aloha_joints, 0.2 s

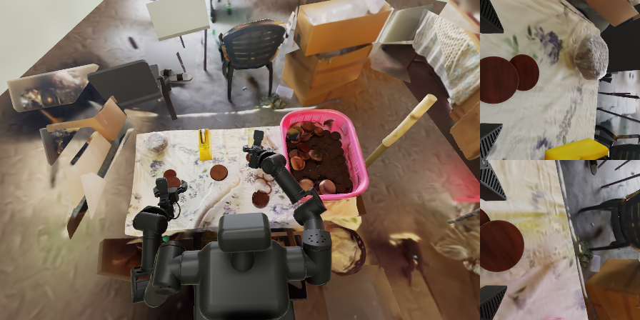R joints -45 -16 39 -77 -79 38 -61, 658 -123 64, 66 -10 -75, -19 -98 -4, 104. L joints 11 25 16 -133 52 65 32, 471 343 68, 75 14 -64, 16 -99 -3, 107. Camera -116 12 1350, 48 -2 -88, -5 -100 0
[0.200, 0.434, 0.284, -2.317, 0.903, 1.136, 0.560, 0.99, -0.779, -0.287, 0.676, -1.336, -1.371, 0.660, -1.071, 0.97]

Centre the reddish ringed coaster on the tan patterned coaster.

[0.200, 0.434, 0.284, -2.317, 0.903, 1.136, 0.560, 1.00, -0.789, -0.296, 0.698, -1.332, -1.380, 0.647, -1.073, 0.97]
